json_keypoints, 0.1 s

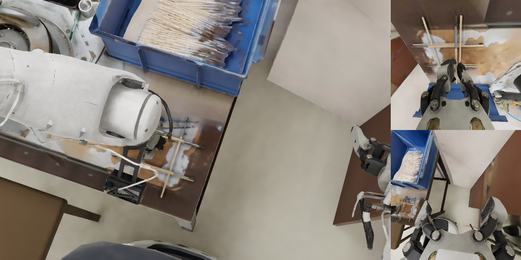R 452 -238 284, 79 13 -60, 16 -99 -2, 120. L 355 153 52, 0 -3 -100, 0 100 -3, 3. Camera 196 -7 996, 22 8 -97, 32 -95 0
{"right": {"points": [357.2, -254.5, 355.6, 440.9, -169.1, 284.9, 462.8, -307.5, 282.4]}, "left": {"points": [355.2, 156.3, 172.1, 355.5, 164.0, 51.8, 355.4, 141.2, 52.5]}}

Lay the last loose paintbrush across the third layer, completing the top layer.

{"left": {"points": [355.5, 126.2, 171.7, 355.8, 132.4, 51.5, 355.9, 112.4, 52.1]}}
